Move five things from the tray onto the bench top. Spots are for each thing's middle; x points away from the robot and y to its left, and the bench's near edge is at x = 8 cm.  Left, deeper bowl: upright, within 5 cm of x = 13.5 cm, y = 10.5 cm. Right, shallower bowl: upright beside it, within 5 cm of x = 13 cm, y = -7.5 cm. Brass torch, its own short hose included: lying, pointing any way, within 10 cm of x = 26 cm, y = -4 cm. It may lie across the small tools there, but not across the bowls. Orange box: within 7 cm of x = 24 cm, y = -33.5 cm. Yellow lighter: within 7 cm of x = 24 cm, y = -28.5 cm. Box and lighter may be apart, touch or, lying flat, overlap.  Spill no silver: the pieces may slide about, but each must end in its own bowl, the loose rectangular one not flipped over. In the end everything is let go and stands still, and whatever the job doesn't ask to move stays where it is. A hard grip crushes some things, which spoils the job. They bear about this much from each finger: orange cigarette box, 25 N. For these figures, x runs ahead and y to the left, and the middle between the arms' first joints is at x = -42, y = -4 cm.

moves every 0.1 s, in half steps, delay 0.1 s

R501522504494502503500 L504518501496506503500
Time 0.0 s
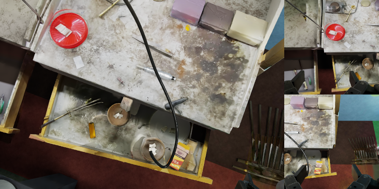C577 R565646237519587545594497467088e496601102 L395650299514588545594503466088e360600152

R503544506489504506500 L509538505495512505500
R501572510485506508500 L515564508489518508500
R502590514481508511500 L524580511487522510500
R502598518481510511500 L528590516487524510500
R502574518487508508500 L525568517491520507500
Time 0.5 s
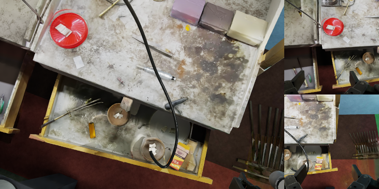C577 R565656237515591538594498466088e498597105 L397658299513591539592504460088e360597155

R500572518489508506500 L523568517491518509500
R496574517489508506500 L521570517493518509500
R494586515487508508500 L523580517491520511500
R494570513491506505500 L520568513493516509500
R492576515491506507478 L520574513493516509460
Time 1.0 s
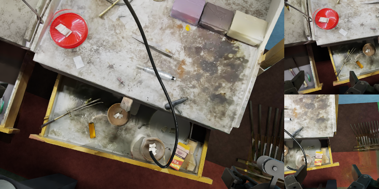C577 R565671239513595530593499463088e502589114 L401672300511594531587506451088e361589165

R490580517489506508478 L522576513493516509460
R486588518489508510479 L522586513493518511460
R486574516491506507494 L520570511495516509467
R482578519491506509500 L519574509493516509485
R480580519491506509500 L519578509493518509491
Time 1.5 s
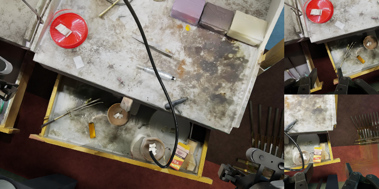C577 R565685240510597522592499461066e506582124 L404686300509596525583507445040e363582176

R478590519489508510500 L521586509493520511500
R480574519491506509500 L519572509495516509500
R478578519491506509500 L519578507495516509500
R478582519491506509500 L519580505495518509500
R478590519491508509500 L521588505495520509500
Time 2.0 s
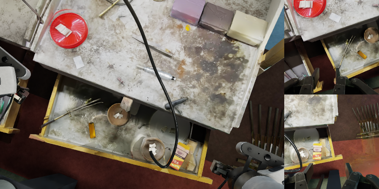C577 R563700241507599516591500459066e513576137 L407699301506598520578508438036e368576190

R480574519493508507500 L517572504497516506500
R482580517491508507500 L516578502497516506500
R482584519491508509500 L516582500497518506500
R483590521491508509500 L518588498497518506500
R485574522493506507500 L516574498497516505500
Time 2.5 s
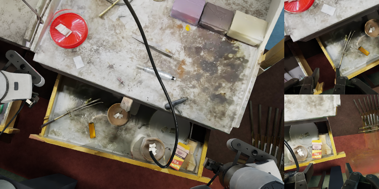C577 R560715241503599510590501457066e520573153 L409713300503599516573508432036e374573206

R487580522491506507500 L516580496497516505500
R485584522491508507500 L516582496497518505500
R483592523491508507500 L518588496497518505500
R485576522493506505500 L516574498498516502500
R483582521493506505500 L514578500498514500500
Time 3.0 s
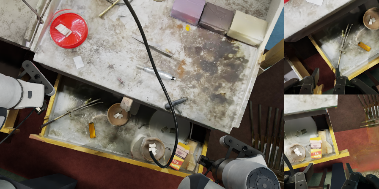C577 R559729241500600504589502454066e528574171 L411728297502599513567508426036e381574222

R479586521493508505500 L514582502498514500500
R475594522493508505500 L512590500496514501500
R478578519495506505500 L508576503498510500500
R474580518495506505500 L508580503496508499500
R468582518494506503500 L508584503498510498500
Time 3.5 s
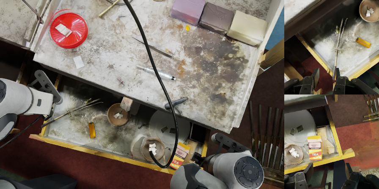C577 R555744242498600499588502452066e534580189 L412742295503599510560506421036e389579239

R462588517494506503500 L512592500498512498500
R468574517494504503500 L510578501498510498500
R462576517496504503500 L508582499498512498500
R458578518496506501500 L508586501497512496500
R454580518496506501500 L506586501497514496500
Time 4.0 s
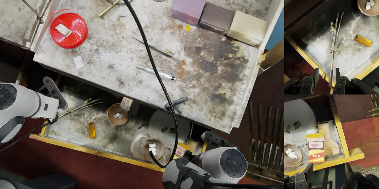C577 R550758243496600495588501452066e537589204 L413755292504600507557503418036e396588254

R460568516496506501500 L505572503499512496500
R466562515 L503566504499510496500
R474554514 L501556506499510496500
R479546511 L501548506501508496500
R481540511 L501540508501508496500
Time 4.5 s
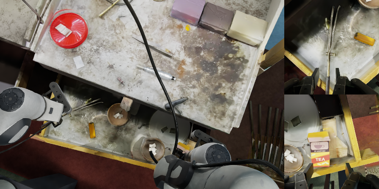C577 R544769244495600493587501451066e538598215 L414768291506600504554501416036e401598266

R481534509 L501534506501508496500
R485524510 L501524506502506498500
R487520510 L501520508502506498500
R491520509 L501518508502506498500
R491520509 L501518508502506498500
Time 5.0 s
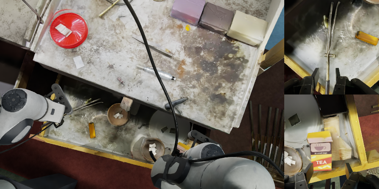C577 R542775244495600493587501451066e539603219 L414773291506600504553500415036e402604270

R493522507 L501520506502504498500
R491520507 L501518506504504497500
R493516507 L501514504504504497500
R493510507 L501510504
R493504507 L501504506
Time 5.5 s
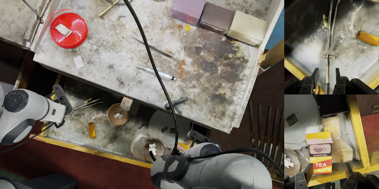C577 R542778244495600493587501451066e540606221 L414776291507600504553500415036e403607272

R493502507 L499502508
R493500507 L499500508
R493500507 L499500506
R493500505 L499500506
R493500505 L499500504
R493500505 L499500504
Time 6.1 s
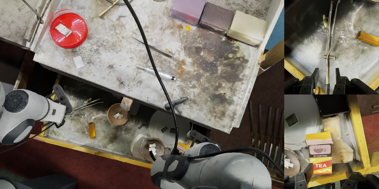C577 R542778244495600493587501451066e540606222 L414776291507600504552500415036e403607273

R493500505
R493500505
R493500505
R496500503
hold
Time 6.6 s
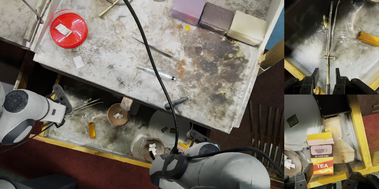C577 R541778245495600493587501450066e540606222 L414776292507600504552500415036e403608273

hold
hold
hold
hold
hold
